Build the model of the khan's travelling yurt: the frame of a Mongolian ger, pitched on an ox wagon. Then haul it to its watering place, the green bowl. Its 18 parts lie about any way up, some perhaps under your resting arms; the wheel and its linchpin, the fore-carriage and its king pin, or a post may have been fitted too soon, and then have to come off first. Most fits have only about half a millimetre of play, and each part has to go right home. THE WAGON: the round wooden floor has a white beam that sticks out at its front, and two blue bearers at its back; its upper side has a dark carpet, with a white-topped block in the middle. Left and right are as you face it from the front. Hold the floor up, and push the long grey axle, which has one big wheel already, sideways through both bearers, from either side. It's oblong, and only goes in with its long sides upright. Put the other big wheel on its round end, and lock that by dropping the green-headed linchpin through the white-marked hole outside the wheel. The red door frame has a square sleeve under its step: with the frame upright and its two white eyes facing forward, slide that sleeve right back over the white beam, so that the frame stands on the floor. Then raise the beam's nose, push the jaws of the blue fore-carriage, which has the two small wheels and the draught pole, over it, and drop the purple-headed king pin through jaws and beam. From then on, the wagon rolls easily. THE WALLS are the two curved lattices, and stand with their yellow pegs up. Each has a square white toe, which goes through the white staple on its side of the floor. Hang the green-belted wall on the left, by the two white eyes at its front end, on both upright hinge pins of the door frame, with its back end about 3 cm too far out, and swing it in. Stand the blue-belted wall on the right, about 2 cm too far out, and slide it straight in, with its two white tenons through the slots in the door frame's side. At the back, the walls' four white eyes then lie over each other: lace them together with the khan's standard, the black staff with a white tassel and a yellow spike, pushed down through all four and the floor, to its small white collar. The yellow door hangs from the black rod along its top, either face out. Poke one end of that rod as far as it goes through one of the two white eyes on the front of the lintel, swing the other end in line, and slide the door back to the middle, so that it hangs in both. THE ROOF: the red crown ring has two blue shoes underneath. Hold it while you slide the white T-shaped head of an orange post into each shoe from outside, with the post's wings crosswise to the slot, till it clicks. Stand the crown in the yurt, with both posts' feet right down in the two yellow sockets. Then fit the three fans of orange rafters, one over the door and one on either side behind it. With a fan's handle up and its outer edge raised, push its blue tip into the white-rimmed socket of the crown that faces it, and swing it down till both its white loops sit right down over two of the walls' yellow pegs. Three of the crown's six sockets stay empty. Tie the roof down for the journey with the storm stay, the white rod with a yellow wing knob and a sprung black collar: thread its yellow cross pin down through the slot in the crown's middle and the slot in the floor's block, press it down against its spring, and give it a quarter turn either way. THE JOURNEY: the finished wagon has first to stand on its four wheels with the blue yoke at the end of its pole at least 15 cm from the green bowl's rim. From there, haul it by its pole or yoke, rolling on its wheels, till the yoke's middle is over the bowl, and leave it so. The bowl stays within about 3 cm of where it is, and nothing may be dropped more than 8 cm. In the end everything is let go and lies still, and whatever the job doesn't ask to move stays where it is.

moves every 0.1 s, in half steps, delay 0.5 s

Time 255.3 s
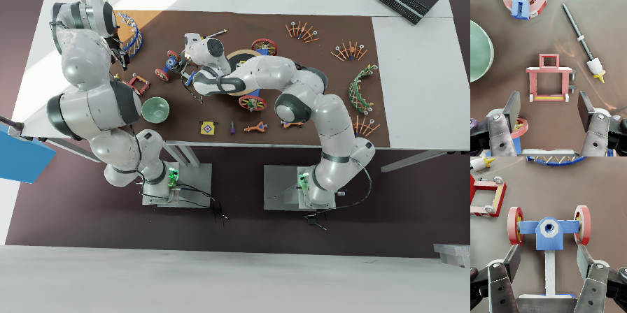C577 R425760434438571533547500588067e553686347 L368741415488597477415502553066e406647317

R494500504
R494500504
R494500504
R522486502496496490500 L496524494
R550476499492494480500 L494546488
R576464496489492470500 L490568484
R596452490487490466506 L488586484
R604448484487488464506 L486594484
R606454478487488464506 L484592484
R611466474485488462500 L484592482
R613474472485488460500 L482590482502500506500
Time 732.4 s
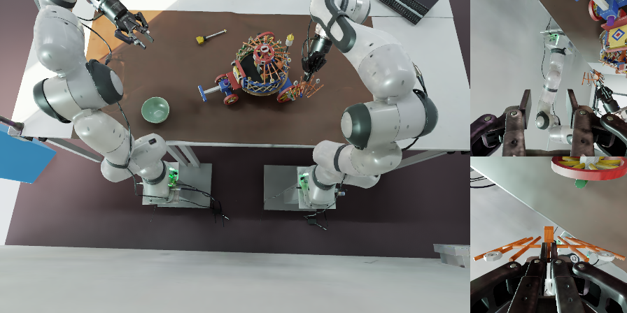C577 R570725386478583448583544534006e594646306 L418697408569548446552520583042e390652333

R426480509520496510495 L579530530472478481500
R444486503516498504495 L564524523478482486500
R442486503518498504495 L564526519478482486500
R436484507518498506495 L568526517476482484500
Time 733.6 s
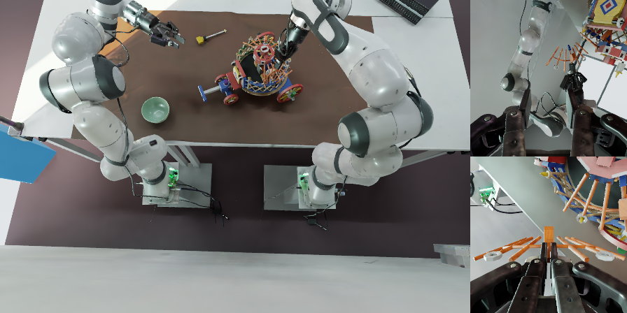C577 R537714395463586465568551553006e591646303 L448708416585517451541535584042e390655341

R422494516520496512495 L506498506494490498500
R440498511514496508495 L502494504496492498500
R436500511514496508495 L502492502496492498500
R428500515514494512495 L502492500496494500500
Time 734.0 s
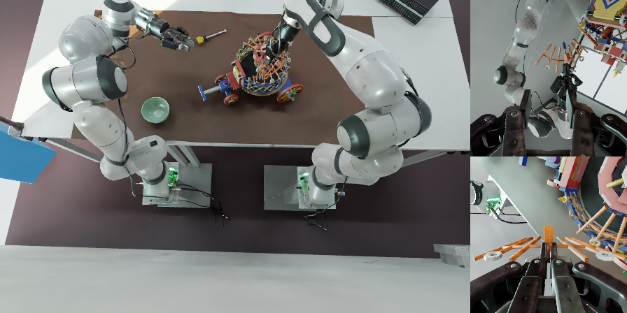C577 R527711397458586470564551558006e591646303 L456711415587512452541538583042e392655341

R414498522518494514495 L502496496
R432502515512496512495 L504498496
R428504515512494512495 L504500498
R424504518514494514495
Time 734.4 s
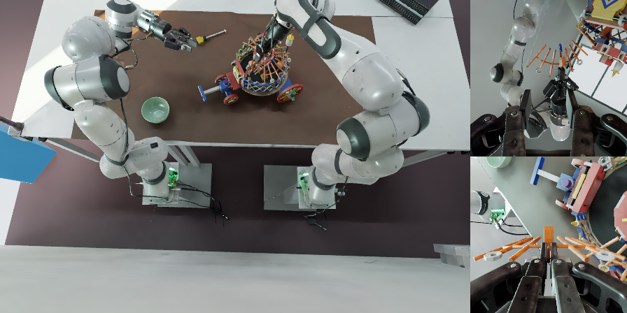C577 R517709399454586477559549564006e590647303 L457711416588511453540539583042e393655341

R412502522518494516495
R430504515512494512495 L500502504
R428504515512494512495
R422504516514494514495
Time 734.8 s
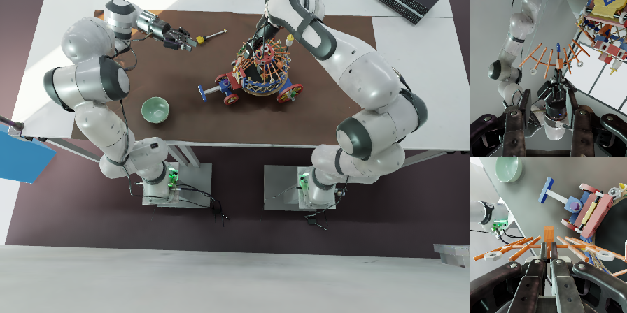C577 R505708402448583483553548570006e590647305 L457710416589510455538540583042e393654340

R414504520516494514495
R428506513512494512495
R436506511510494510495
R446506511510494508495
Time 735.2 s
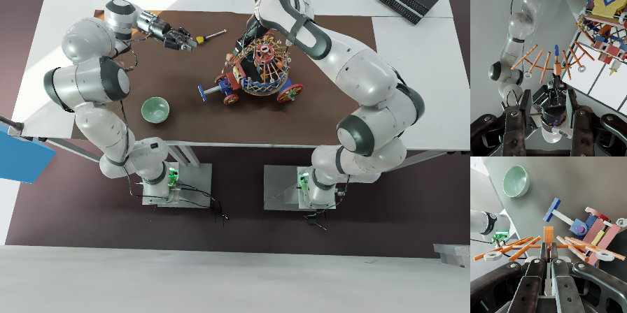C577 R494707406442581487547546575006e590647309 L457711416589511455538540584042e393654340

R452506513512494508495
R456508509510494506495
R464510507510496504495
R470510505508496502495
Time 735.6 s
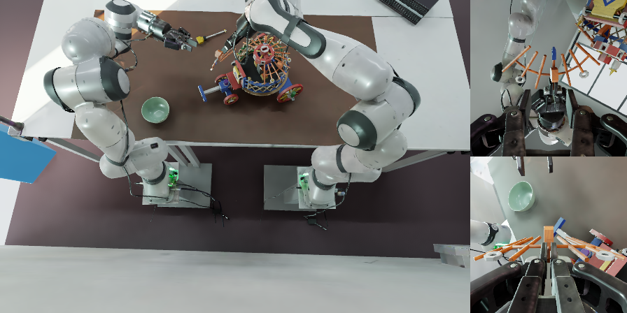C577 R483706408437577490542545579006e590648313 L457711416589511455538540584042e393654340

R474508503508498500495
R476508502508498500495
R476508502508498500495
R478510502508496498495
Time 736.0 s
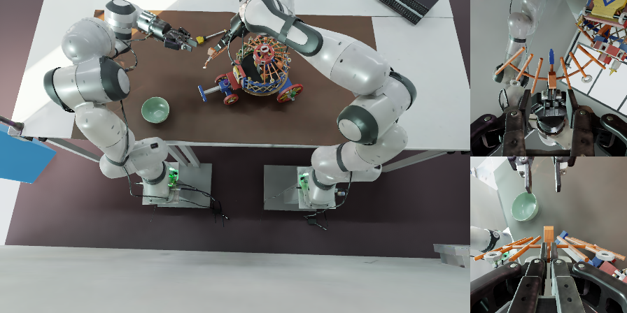C577 R478706410433574492539544581006e591649317 L457711416589511455538540584042e393654340

R482510502508496498495
R488510500506498498495
R492510500506498496495
R496510498504498496495
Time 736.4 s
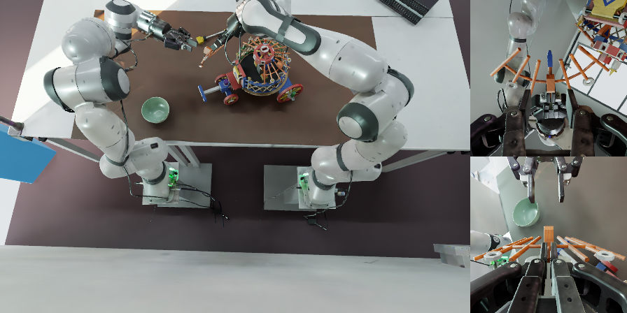C577 R475706411431572493537543582006e591649319 L457711416589511455538540584042e393654340

R496510498504498496495
R496510496504498496495
R496508498
R500506498
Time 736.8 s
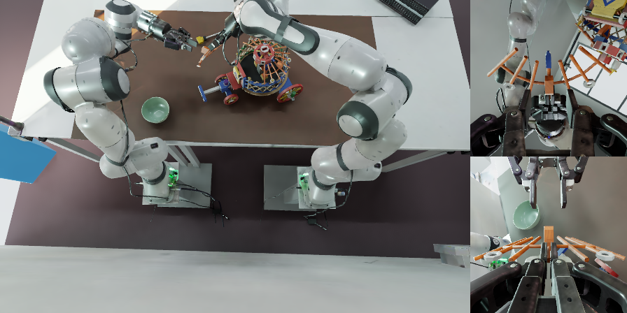C577 R473706411431572493536543583006e590650320 L457711416589511455538540584042e393654340

R502504500
R506502502
R506502502
R504502500
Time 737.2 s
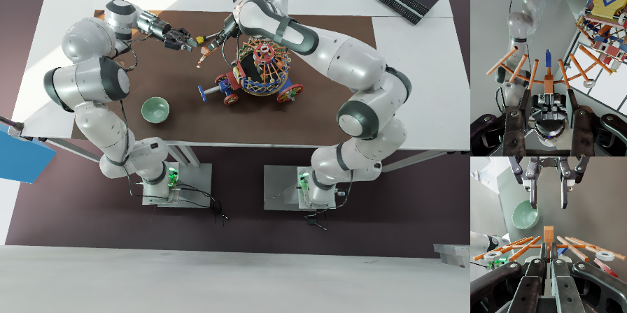C577 R472707411431572493536541584006e590650320 L457711416589511455538540584042e393654340

hold
hold
R502502498
hold
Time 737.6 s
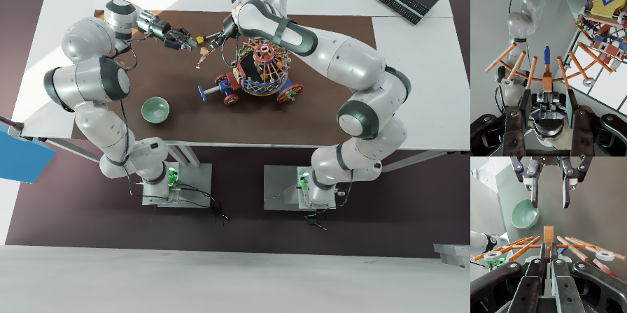C577 R472707411432573494536541584006e590650320 L457711416589511455538540584042e393654340

hold
R502502498
R502502498 L516500490
R502502498 L530500485
L538500483
L540500483
L530502487
L526504487500494502500
L522506486500494502500
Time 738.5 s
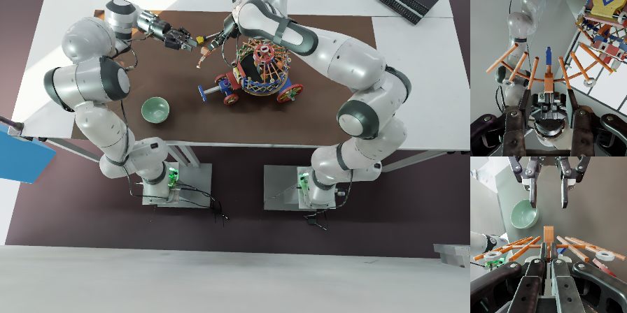C577 R472707411432573494536541584006e590650320 L458711416588510454539540583042e394654340

L522506484500492502500
L524504482502494502500
L526504481502494502500
L526504479502494504500
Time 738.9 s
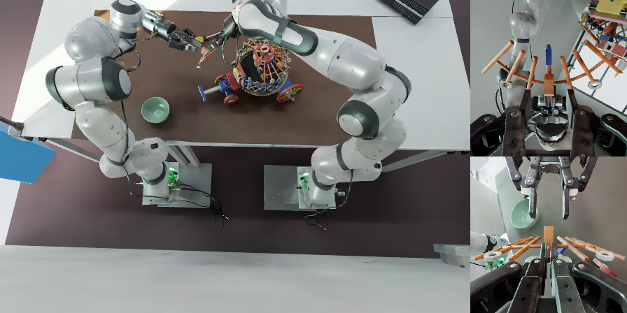C577 R472707411432573494536541584006e590650320 L462710415587510452541540582042e394654340

L520502480502492504500
L514502482502492504500
L508502484502492502500
L506502486502492502500
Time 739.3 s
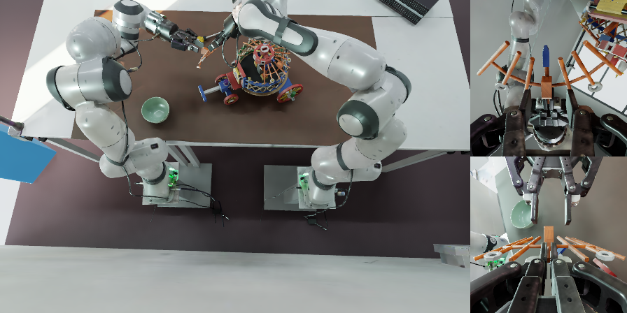C577 R472707411432573494536541584006e590650320 L465711414587510452541540582042e395654340

L506502488500492502500
L506502488502492502500
L504502486502494502500
L502502488
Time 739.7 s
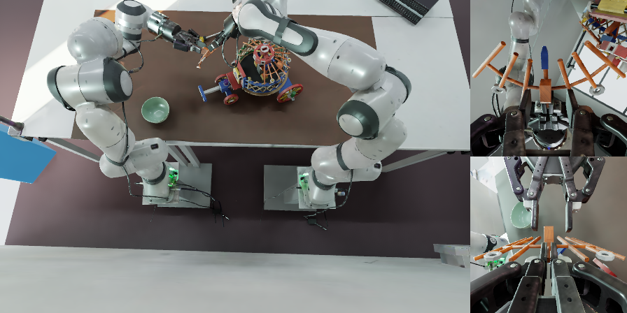C577 R472707411432573494536541584006e590650320 L467711413587510452541540582042e396654339

L500502492
hold
L498502502
L498502504
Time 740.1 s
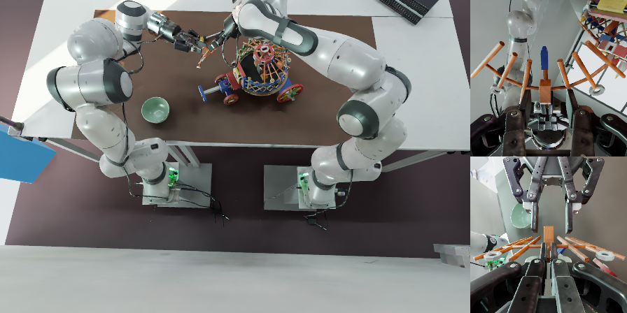C577 R472707411432573494536541584006e590650320 L467711413588510454539540583042e396653338

L500502504
L502502504
hold
L500502504
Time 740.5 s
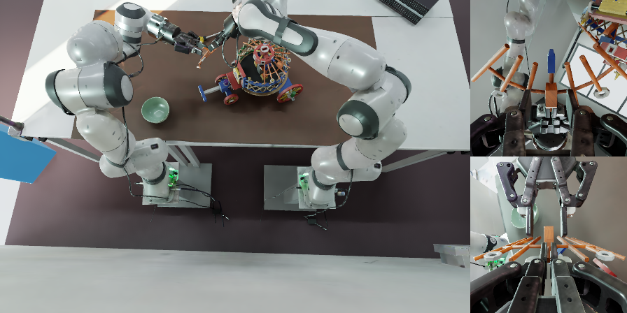C577 R472707411432573494536541584006e590650320 L467711411589512456537540584042e397652335

L500502504
L498502504
L500502504
L500500504
L500498504
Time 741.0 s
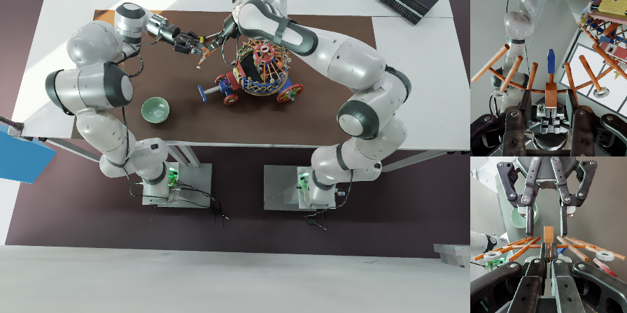C577 R472707411432573494536541584006e590650320 L467711411589512455537539584042e397652335

L500496504
L500496504500500500460
L500496502500500500460
L500496502498500500460
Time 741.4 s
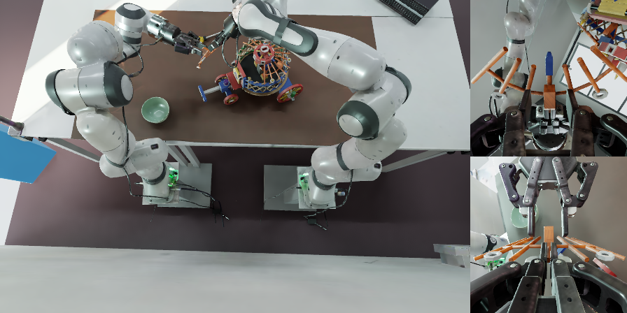C577 R472707411432573494536541584006e590650320 L467711411589511455537539584042e397652336

L500498500498500502477
L500498500498500502488
L500498500498500502488
L500498500498500502488
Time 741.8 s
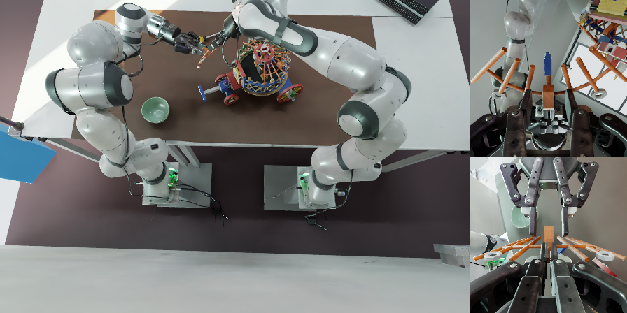C577 R472707411432573494536541584006e590650320 L467711412589511455537539584018e397652336

hold
R500502498500500500514
R500502498
R500500498500500500518
R500500500500500500507
hold
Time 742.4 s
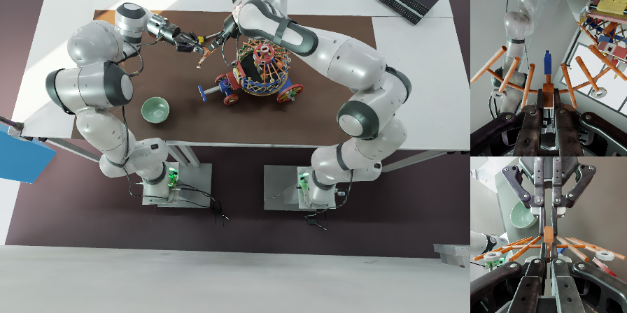C577 R473707411432573494536541584006e590650320 L467711412589511455537539584012e397652336

hold
R516480502
R532462503
R552438503
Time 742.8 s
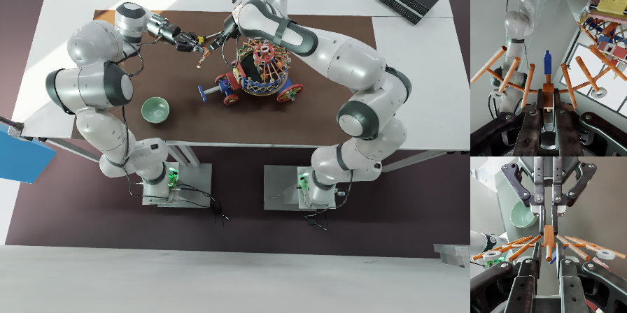C577 R473707411432573494536541584024e590650320 L467711412589511455537540584012e397652336

R564414503
R546426503
R522448500502498506500
R500472498502496508500
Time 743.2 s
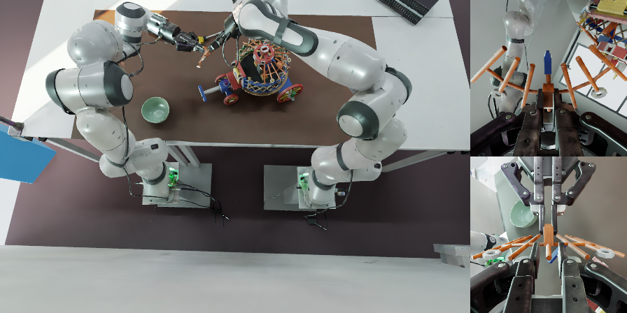C577 R476706411433574494537540583024e590649318 L467711412589511455537540584012e397652336

R488486498502494508500
R488492500500494508500
R488492500500494508500
R490492500500494508500
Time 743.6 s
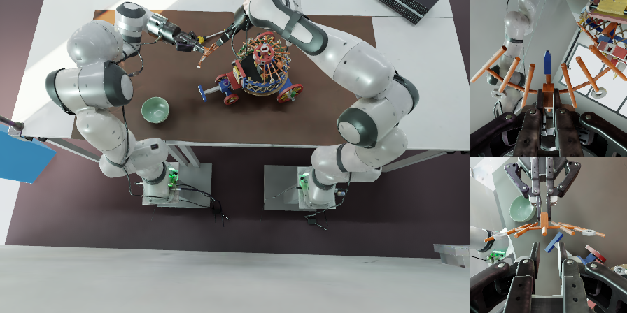C577 R484698412435576496540540583024e591648313 L467711412589511455537540584012e397652336

R492496502500496506500
R496498504
R498500504
R498500504
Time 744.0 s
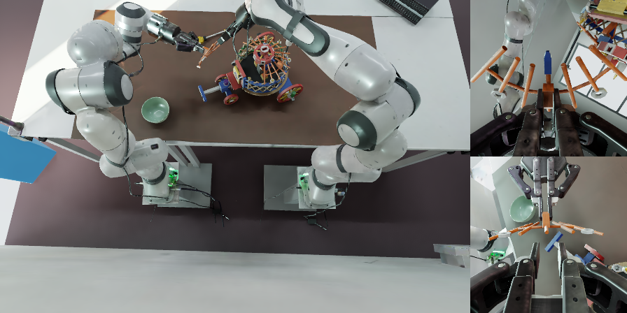C577 R484697411434575496539540583024e590648311 L467711412589511455537540584012e397652336

R498500504
R496500502
R496498502
R496496502
